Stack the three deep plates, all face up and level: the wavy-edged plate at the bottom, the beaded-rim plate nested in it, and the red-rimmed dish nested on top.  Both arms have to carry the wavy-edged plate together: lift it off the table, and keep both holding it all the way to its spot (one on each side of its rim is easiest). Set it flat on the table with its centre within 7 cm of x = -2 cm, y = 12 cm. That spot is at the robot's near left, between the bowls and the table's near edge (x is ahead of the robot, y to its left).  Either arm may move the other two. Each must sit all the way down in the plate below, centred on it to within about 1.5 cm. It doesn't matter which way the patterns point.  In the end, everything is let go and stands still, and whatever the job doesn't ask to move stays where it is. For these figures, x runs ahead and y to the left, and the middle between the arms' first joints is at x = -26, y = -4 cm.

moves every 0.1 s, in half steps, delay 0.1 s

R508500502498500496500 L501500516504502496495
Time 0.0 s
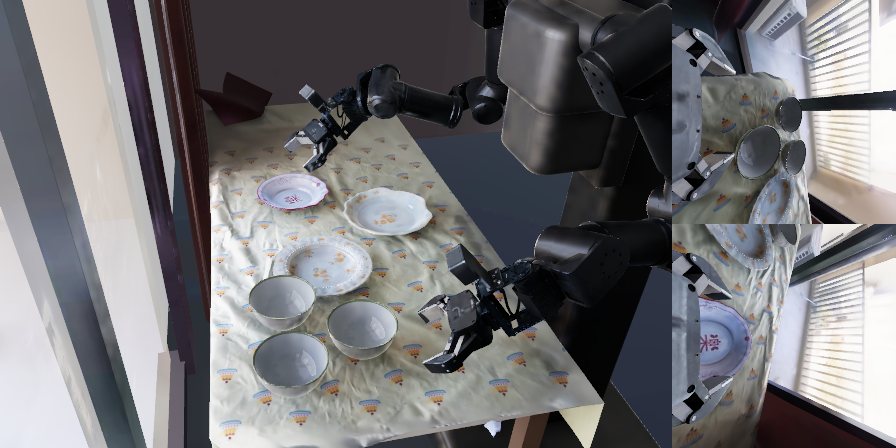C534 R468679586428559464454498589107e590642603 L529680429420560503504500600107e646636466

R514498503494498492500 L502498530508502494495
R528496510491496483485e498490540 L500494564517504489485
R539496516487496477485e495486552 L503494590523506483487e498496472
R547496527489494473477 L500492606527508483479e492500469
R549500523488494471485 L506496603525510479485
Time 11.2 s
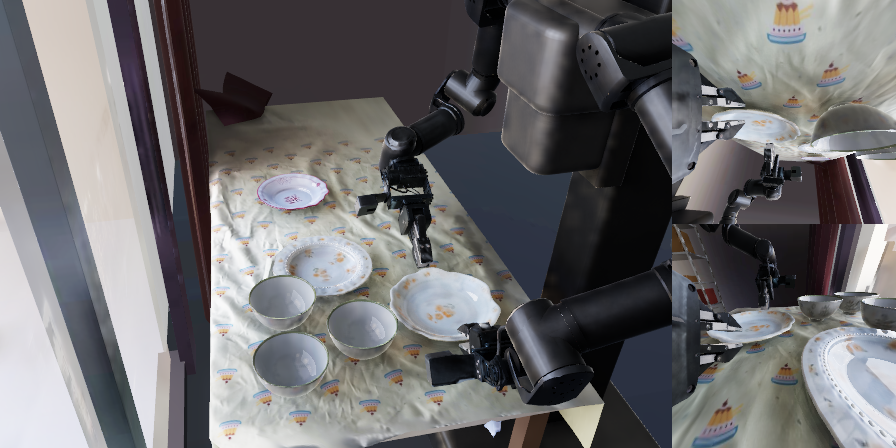C534 R544695511513551415492586550022e584639611 L559696451483552584490415551024e622612413

R445480555496528502500 L513446443
R439486557494530502500 L513446445
R441488555494530500500 L513450447
R441496555496530500500 L512466461
R441498555496530502500 L510478470
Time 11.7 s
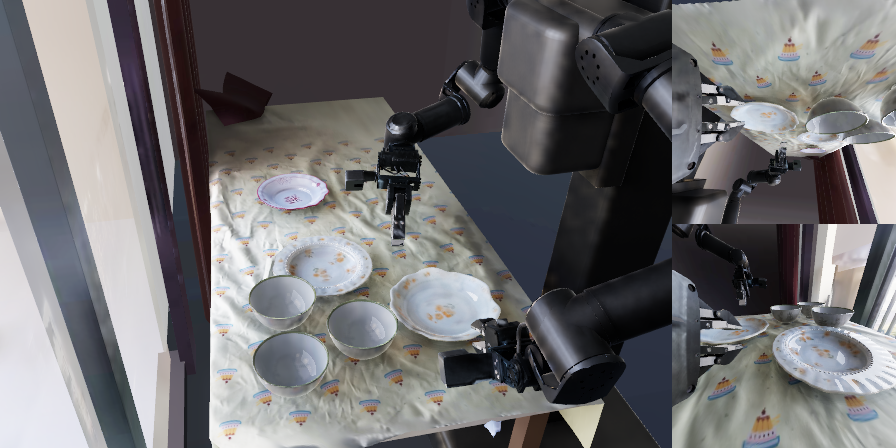C534 R529690522490545411503589545025e591637617 L561683440483552584490415551026e624601407

R441502555494530502500 L505490486e508494498
R441504555494530500500 L503498490e506502502
R441512553494530500500
R441514551494530500500 L502502496
R449518547496526500500 L500502496
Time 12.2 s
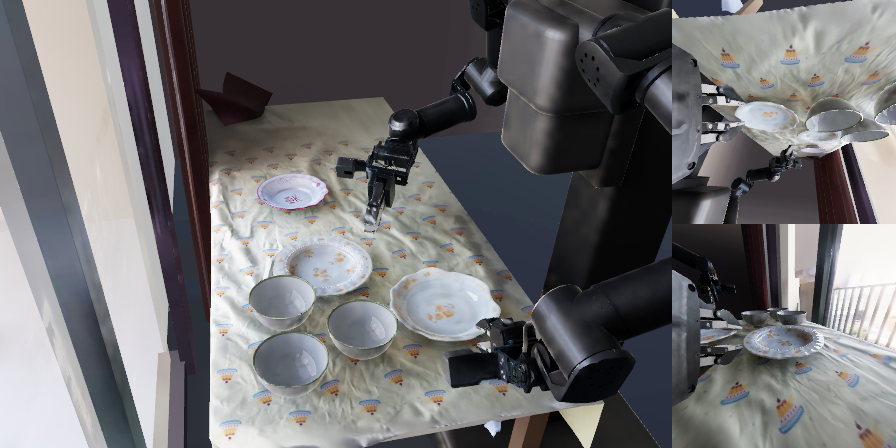C534 R514690534467539414513592536025e596636617 L561681438483552584490415551026e625599406

R454518541496524500500 L500502496
R468518530498516500500e507506484 L500502498
R481514521500510500500 L500502496
R489508513500506500500 L500502496
R494506508 L500502496
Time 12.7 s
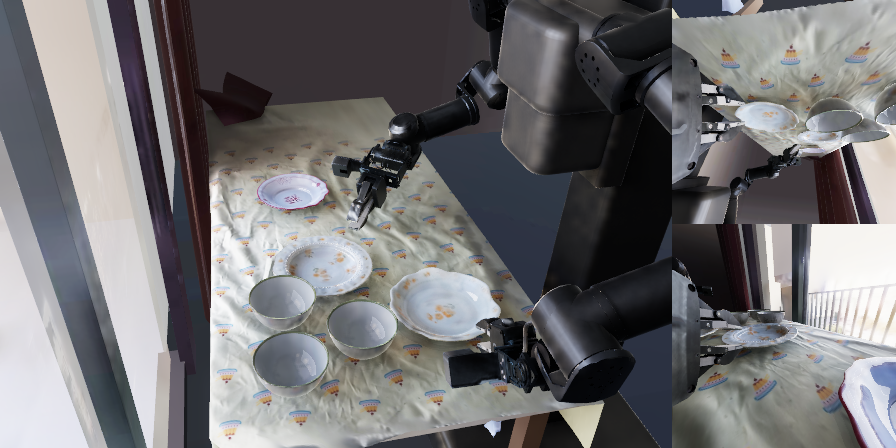C534 R507692540456536417517593532025e597637615 L562682438483552583490415551026e625599406

R498506506
R498506506
R498504506
R498504506
R498504506
R498506506
R498506506
R500504504
R498502504
R498502504
R498502504
R498502504
R498502504
R500502502
hold
R496512496
R493520490
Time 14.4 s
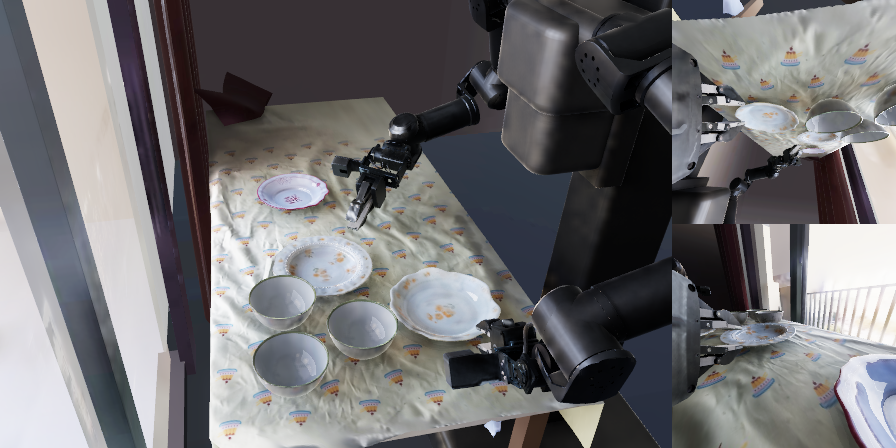C534 R506694541456537418517593533025e597638614 L562682438483553583490415552026e625599406

R489528477
R486534469
R484524465
R482512465
R480506467
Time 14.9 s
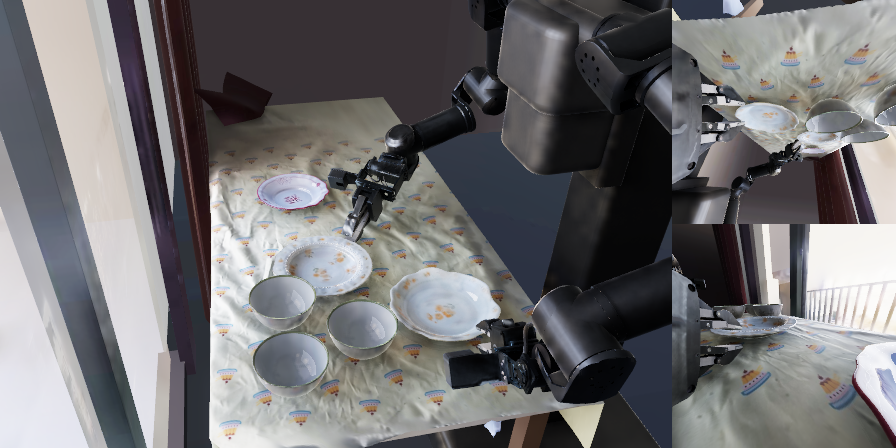C534 R503700535456537418517593533025e592640610 L562682438483553583490415552026e625599406

R482506467
R482506467e472504492
R484506465e472502494
R489506473502498500496
R489502479
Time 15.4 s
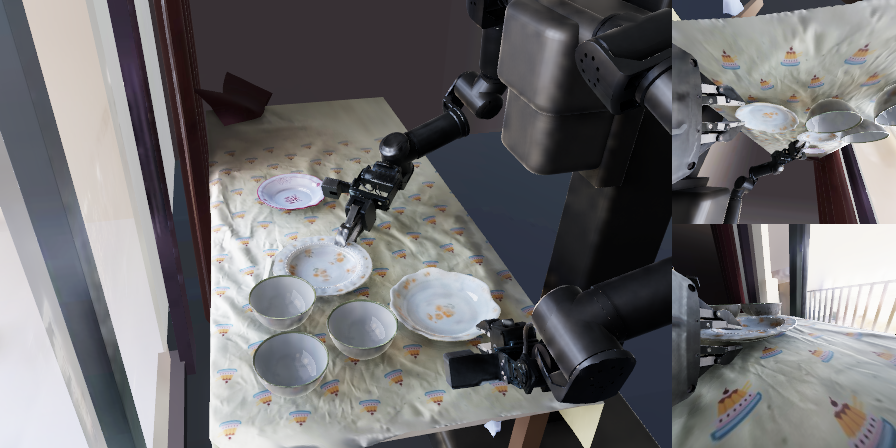C534 R500702528456537418517593533024e587641607 L562682438483553583490415552026e625599406

R493500488498500500492
R496500492498500500494
hold
hold
hold
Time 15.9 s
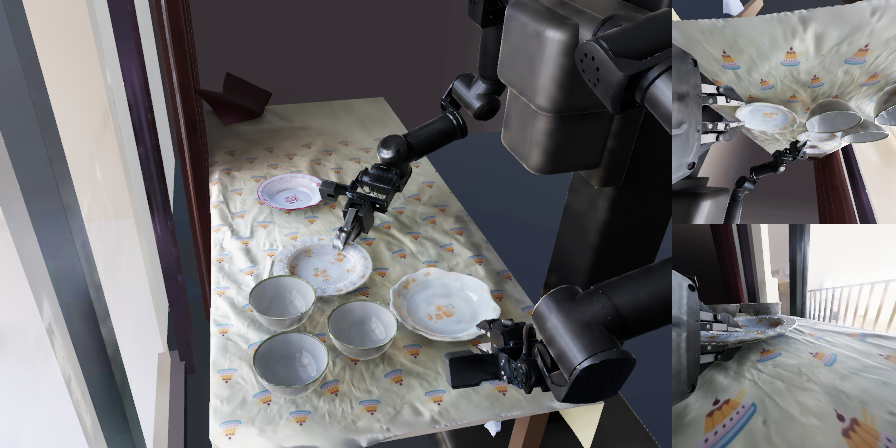C534 R499702526456537418518593532017e586641606 L562682438483553583490415552027e625599406

hold
R500500498500500500482
R500500500500500500482
R500496498500500500489
R500496498500500500489
R500496498498500502489
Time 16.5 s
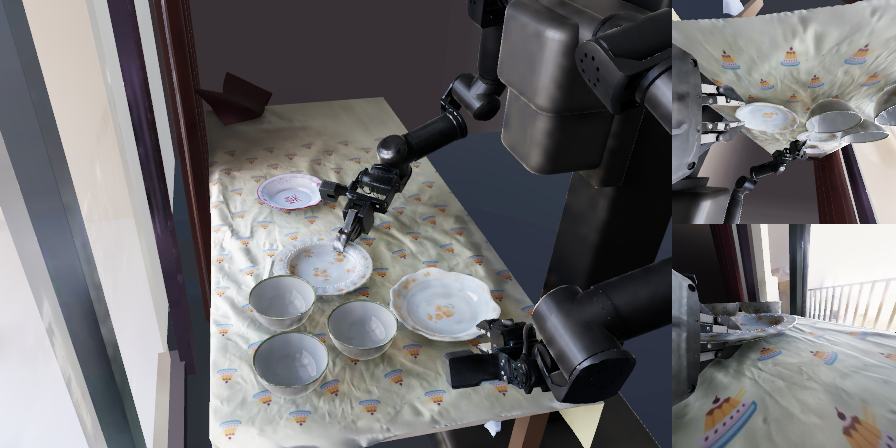C534 R499703526456538419518593533012e586641606 L562682438483553583490415552027e625599406

R502490502
R504486506
R507472510
R509460517e516490533
R517444513e526488535
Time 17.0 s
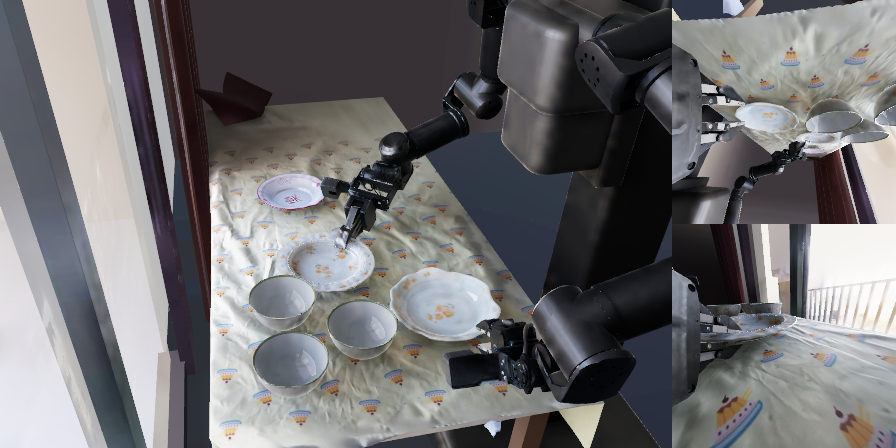C534 R500699528456537418518593532012e589640608 L562682438483553583490415552027e625599406

R526440507
R524446499
R516460501
R508476502
R502486500
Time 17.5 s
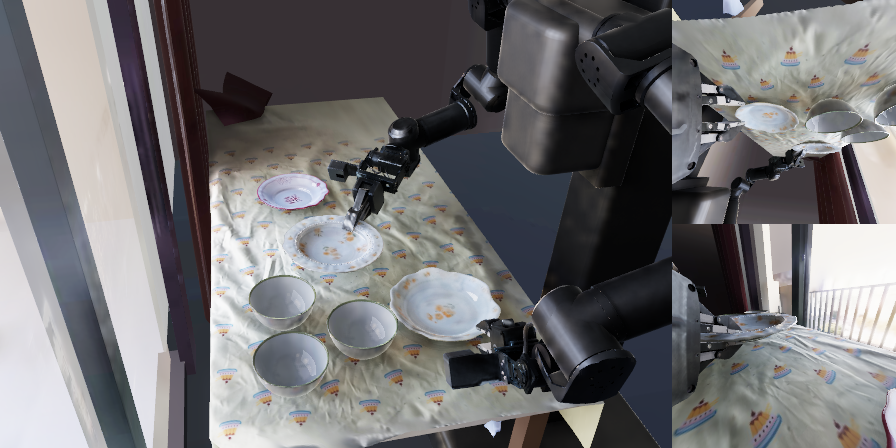C534 R505689529456537418518593533012e594638613 L562682438483553583490415552027e625599406

R498492500
R498492500
R498492500
R498492500
R498492500
R498492500
R498494500
R500496498
hold
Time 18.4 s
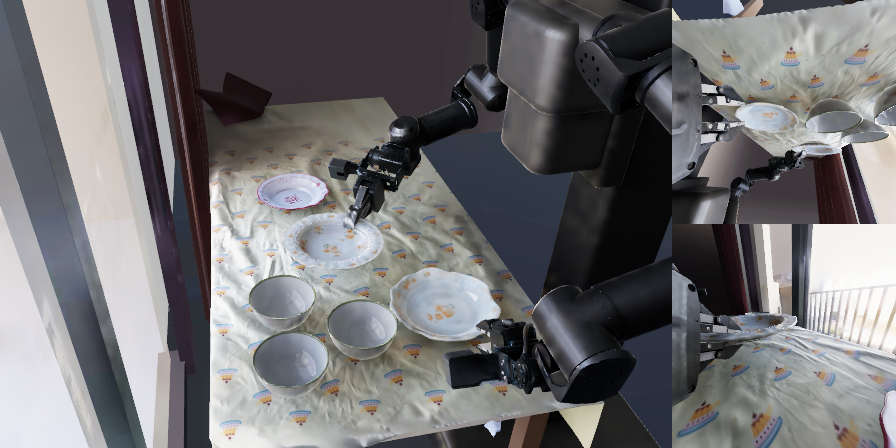C534 R505688529456537418517593532012e595638613 L562682438483553583490415552027e625599406

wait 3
R508494494500496500490
R517490489
R539486476500490500490
R558484465500484498490
R575488454500478498490
R579492450500478500490
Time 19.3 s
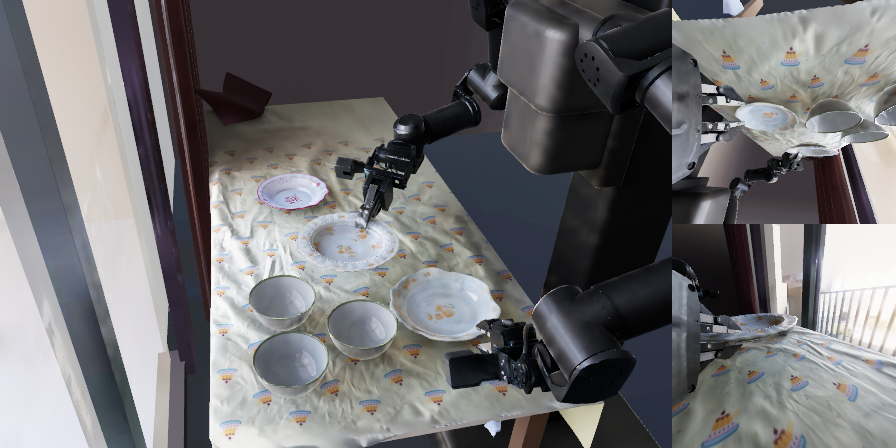C534 R515685523464537414514593534012e597637614 L562682438483553583490415552027e625599406

R585498447500476500490
R585500447500474500490
R583500447500474500490
R581498446500474500490
R575500446500476500490
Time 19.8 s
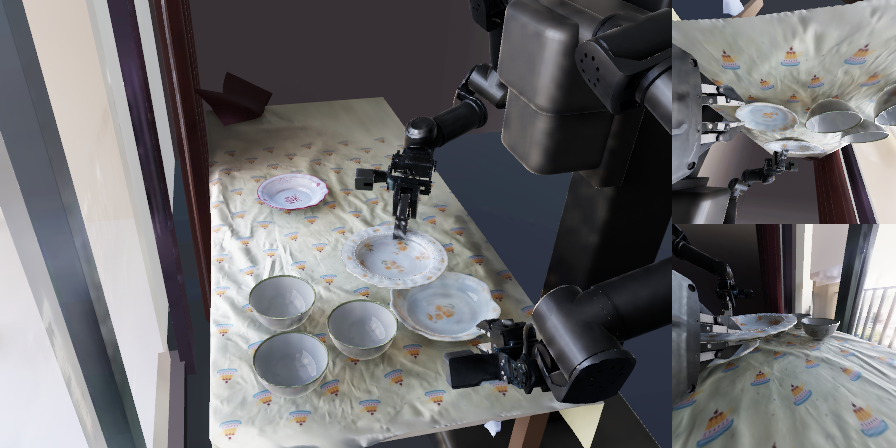C534 R535685510484537409506593537012e599637614 L562682438483553583490415552027e625599406

R569504448502478500490
R561514455504486498490
R550522461506490498490
R542532470508496498490
R537540476508498498490
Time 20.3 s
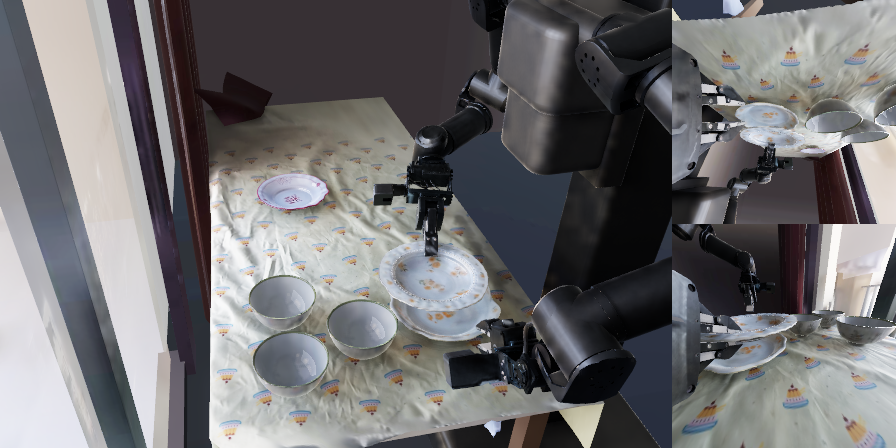C534 R549689500495542409502591542012e600639610 L562682438483553583490415552027e625599406

R527534481508500498490
R523528485508500496490
R513518491
R508512494502500498490e490500505
R504506496e489500509
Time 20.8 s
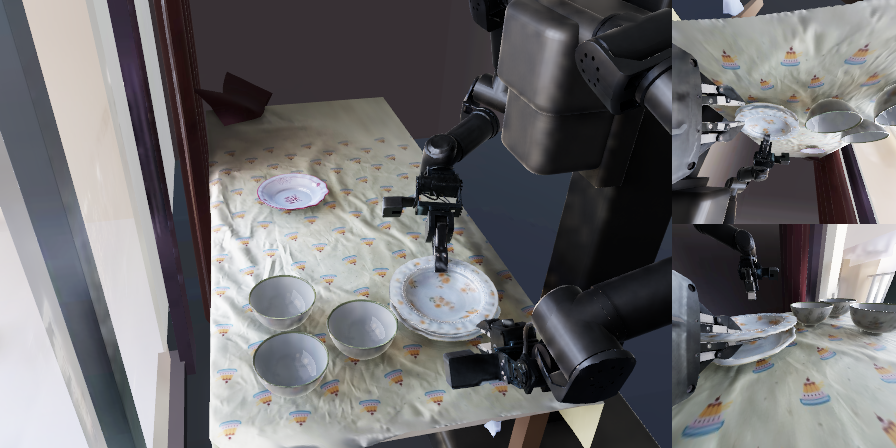C534 R553695498494546412503589546012e601639607 L562682438483553583490415552027e625599406

R504504498
hold
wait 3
R502504502
R502506502
R502508502
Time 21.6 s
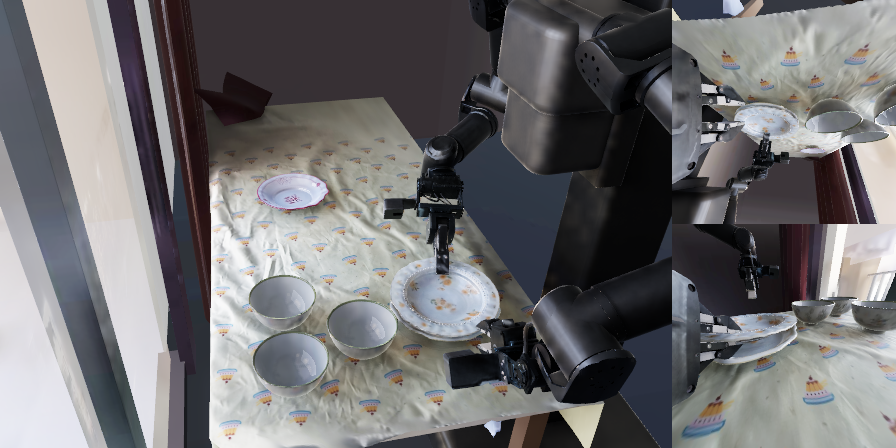C534 R553696498495547412503588547012e600639608 L562682438483553583490415552027e625599406

R502508500
R500504498500500500514
R500498498500500500507
R500496496502500500508e492500508
R500496496504500500500e490500507
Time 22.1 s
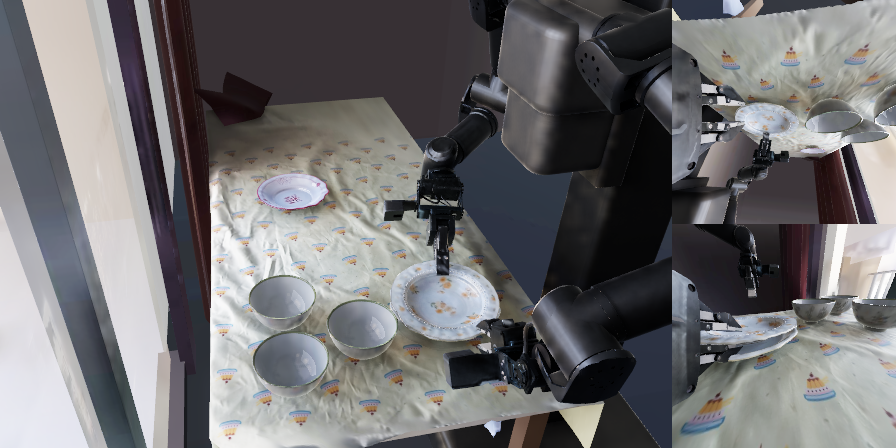C534 R553697497495547412504588547019e600639608 L562682438483553583490415552027e625599406

R502496502506498502500
R502496508508498500500
R501498518512500499500
R500498528516500499500
R502498532512500501500
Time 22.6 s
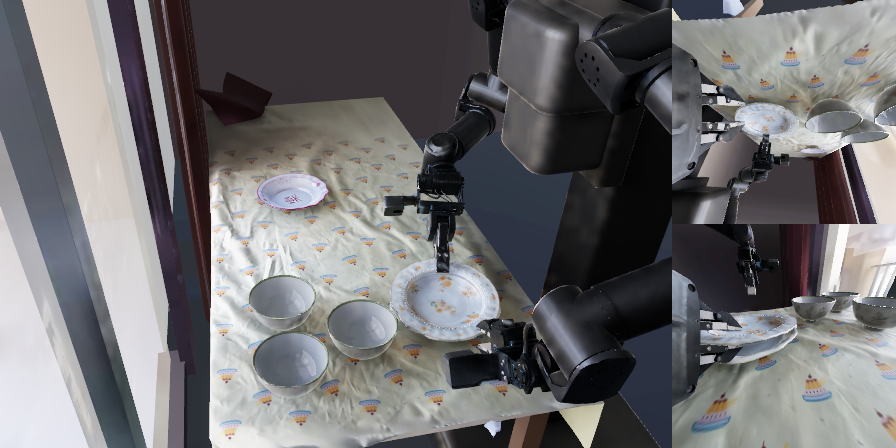C534 R553696500496555417504584555021e599639611 L562682438483553583490415552027e625599406

R504496530508500500500
R504498534
R504494538
R493492554500504500500
R482490565500508500500
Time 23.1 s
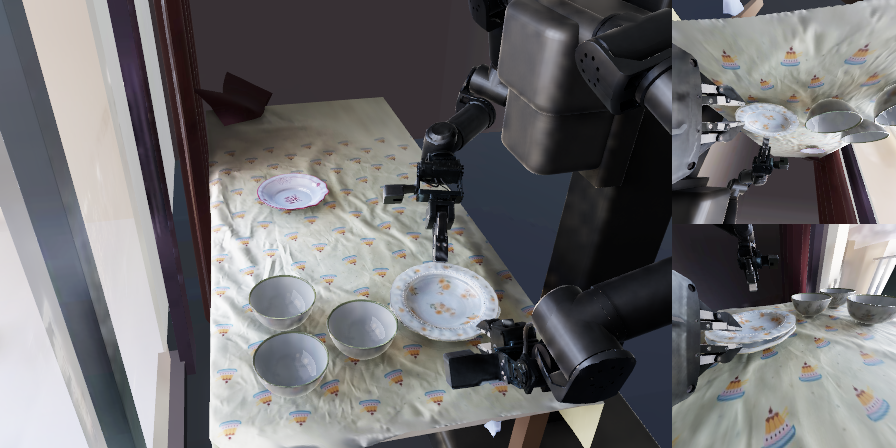C534 R553692508495556417504583556021e601635617 L562682438483553583490415552027e625599406

R465496584502514502505
R455494594502518502505
R448498601502520500500
R448498599502520500500
R448502599502520500500
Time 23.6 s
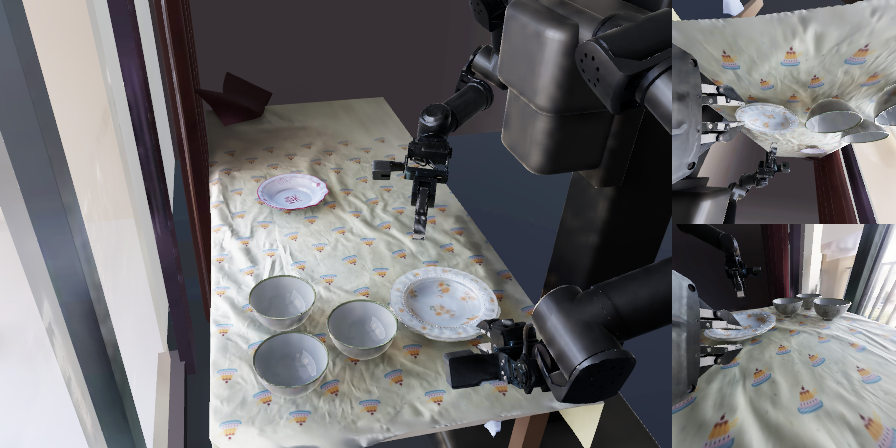C534 R541689528481554418511584553025e603628629 L562682438483553583490415552027e625599406

R448502599502520502500
R446506601502520500500
R448506601502520500500e513476521
R446508603502520500500e511480517
R446508601500520500500
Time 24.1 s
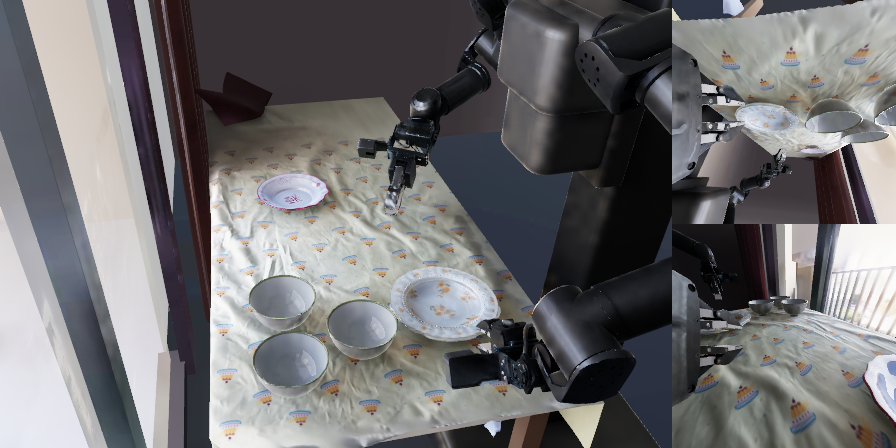C534 R526687551467551421519586548025e604621636 L562682438483553583490415552027e625599406

R446512601502520500500
R448512601502520500500
R448512599502520500500
R446514601502520500500
R446514599500520500500
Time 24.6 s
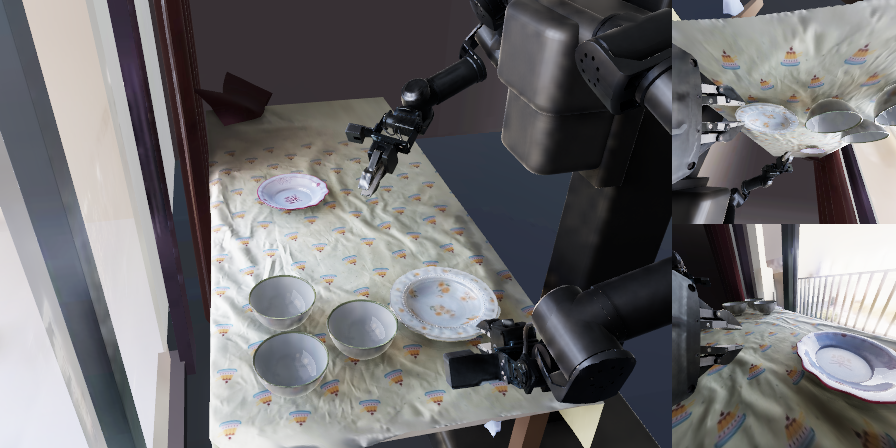C534 R513688574453549427526587542025e603618639 L562682438483553583490415552027e625599406

R444514599500520500500e486504501
R443514597502520500500e482508499
R441512595500522502500
R447514587500520502500
R453516582500516500500
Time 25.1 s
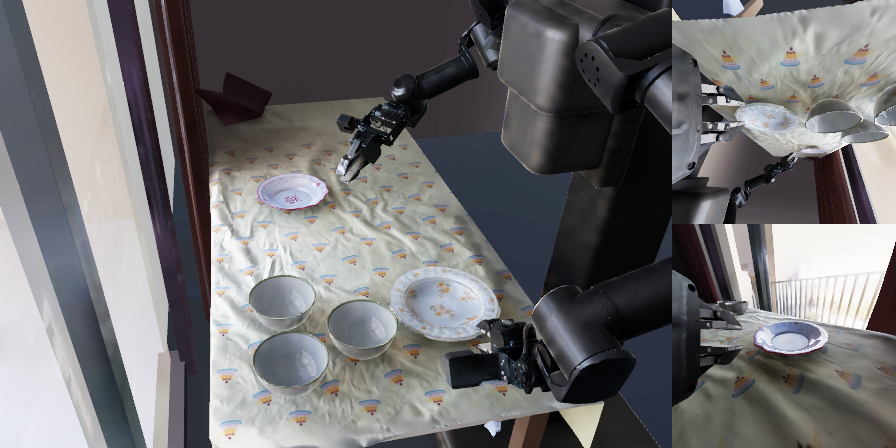C534 R499691596440547435532588535025e599619640 L562682438483553583490415552027e625599406

R460512568500514500500
R465512560502512500500
R476510541502508500500
R484508529502506498500
R495506514
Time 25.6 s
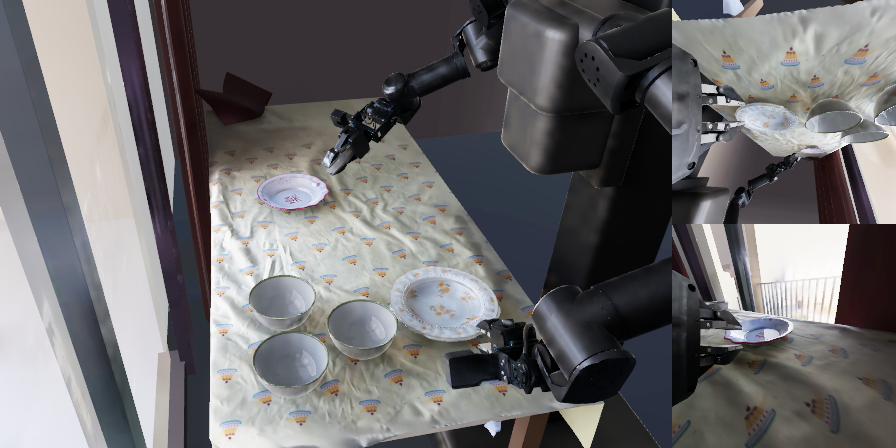C534 R491692608434546441535589531025e594619640 L562682438483553583490415552027e625599406

R500506508
R502504504
R502504504
R504506504
R504506504
R504506504
R504504504
R504504504
R502504502
R502504502
R502504502
R502504502
R504504502
R502502502
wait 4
R496510498
R490518491
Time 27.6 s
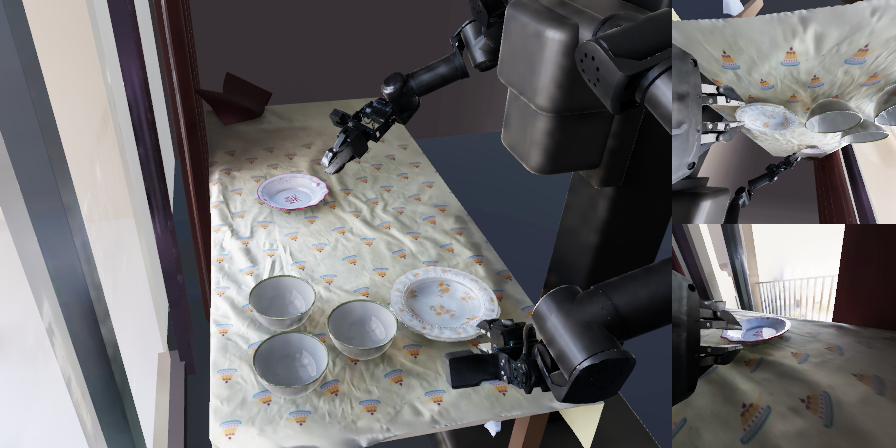C534 R491694609434548442536588532025e592620640 L562682438483553583490415552027e625599406

R479524483
R473528476
R469520474
R469512474
R471508476498500502495
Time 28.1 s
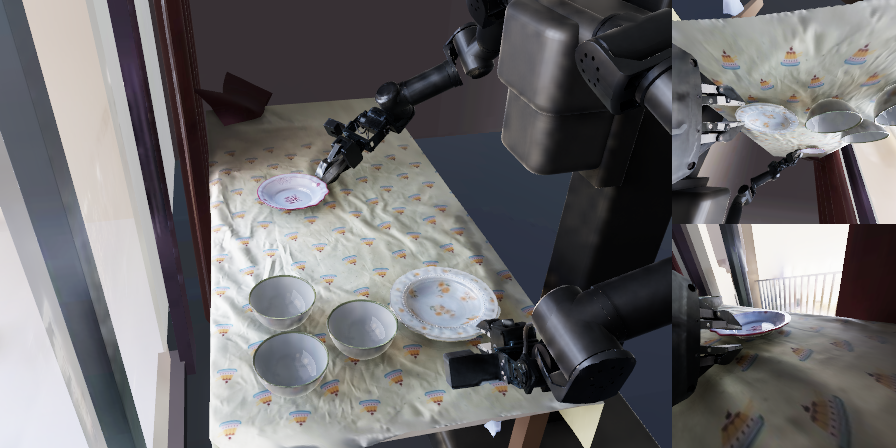C534 R486700605434548442536588532025e587624636 L562682438483553583490415552027e625599406

R471510474498500502495
R477508479500500502494
R481504483
R488502491500500500493
R494500496498500500494
